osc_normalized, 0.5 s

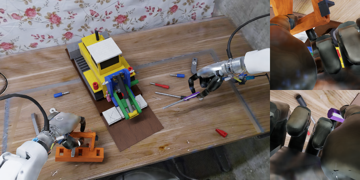R 461 -275 147, -26 68 -68, -96 -9 28, 13, tips 54 -142 239, 54 -166 239, 48 -134 149, 70 -130 139, 78 -143 115. L 421 174 150, 5 -26 -96, 98 -15 10, 18, tips -23 143 236, -24 169 236, -7 147 143, 14 148 139, 24 161 123. Camera 64 92 893, 54 -16 -83, -29 -96 0

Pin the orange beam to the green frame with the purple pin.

[0.140, 0.247, -0.072, -0.007, 0.193, 0.120, 1.00, 0.000, 0.000, 0.000, 0.000, 0.000, 0.000, 0.000, 0.000, 0.000, 0.000, 0.000, 0.000, 0.000, 0.000, 0.000, -0.060, -0.350, 0.010, -0.035, -0.053, 0.079, 1.00, 0.000, 0.000, 0.000, 0.000, 0.000, 0.000, 0.000, 0.000, 0.000, 0.000, 0.000, 0.000, 0.000, 0.000, 0.000]
